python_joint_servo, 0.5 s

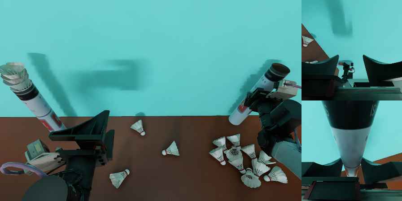R joints -17 111 74 38 0 0, 569 -477 244, 96 -28 2, -28 -96 -1, 58. L joints -45 71 53 17 -45 -90, 353 91 362, 100 0 -1, 1 -1 100, 86. Camera 150 0 703, 64 -5 -77, -3 -100 4
right.servo_j([-0.290, 1.944, 1.298, 0.665, 0.002, 0.005])
right.gripper.move(0.058)
left.servo_j([-0.791, 1.234, 0.934, 0.296, -0.784, -1.565])
left.gripper.move(0.086)

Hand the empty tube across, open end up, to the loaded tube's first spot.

right.servo_j([-0.294, 1.948, 1.257, 0.673, -0.001, -0.002])
right.gripper.move(0.044)
left.gripper.move(0.087)
